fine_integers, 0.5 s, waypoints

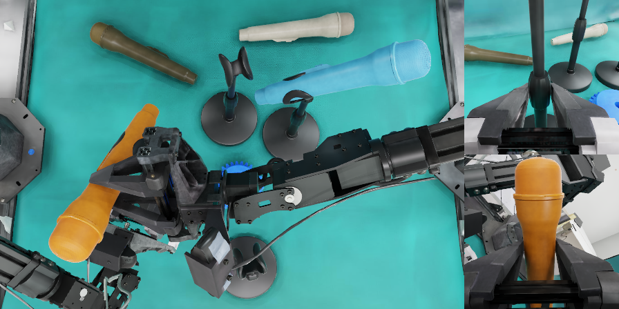R -108 153 326, -3 99 -10, 55 10 83, 33. L -70 141 128, 94 -31 -14, -31 -95 1, 22. Camera -161 5 798, 20 1 -98, 1 -100 -1
-10817,15334,32564,-5680,-19911,-17886,3302,-7006,14102,12793,21963,-3361,19057,2237

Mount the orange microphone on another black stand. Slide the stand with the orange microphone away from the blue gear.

-9794,15461,31331,-5951,-20178,-17916,0,-7205,14287,12696,22069,-3451,19054,0
